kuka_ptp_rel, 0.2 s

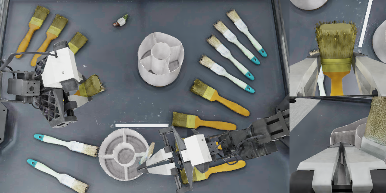R joints 13 23 47 0 -64 -1, -119 1 112, -26 96 -13, 97 26 0, 0. L joints 2 -24 44 20 34 -25, 48 134 190, 19 -58 -79, -96 -26 -4, 37. Camera -148 -4 822, 28 0 -96, -1 -100 0

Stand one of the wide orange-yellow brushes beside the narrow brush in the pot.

L: PTP_REL {A1 -3.33, A2 -3.39, A3 1.02, A4 2.38, A5 -4.46, A6 -1.27}
L: GRIP(0.0)
